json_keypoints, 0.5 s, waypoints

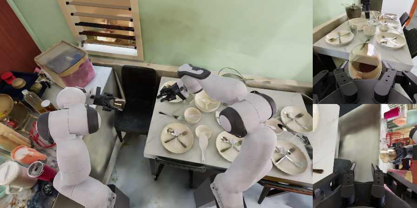R 530 -34 200, -10 80 -59, 9 59 80, 34. L 543 270 164, 0 -88 -48, -100 0 0, 69. Camera -172 43 1152, 57 -4 -82, -9 -100 -1
{"right": {"points": [542.4, -130.7, 270.6, 528.0, -50.2, 178.8, 532.6, -18.2, 222.1]}, "left": {"points": [542.7, 375.7, 221.0, 498.0, 270.3, 163.8, 587.1, 270.4, 163.4]}}

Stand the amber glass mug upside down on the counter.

{"right": {"points": [586.6, -168.6, 253.6, 579.1, -143.2, 133.5, 574.0, -94.7, 156.1]}, "left": {"points": [617.9, 483.8, 226.7, 593.1, 428.9, 120.1, 642.0, 429.1, 119.9]}}
